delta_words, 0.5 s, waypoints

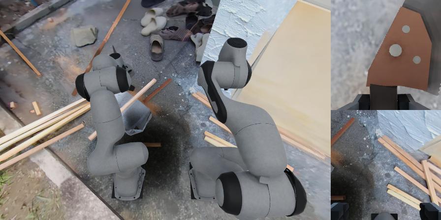R 263 748 517, 1 100 0, 100 -1 -1, 78. L -283 1138 816, 2 100 0, 76 -1 65, 29. Camera 1156, 2 88 47, 100 -2 0

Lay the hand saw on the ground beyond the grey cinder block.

R right 0 L right 7 up 1 away 5 cw 1 tipleft 1 close 29
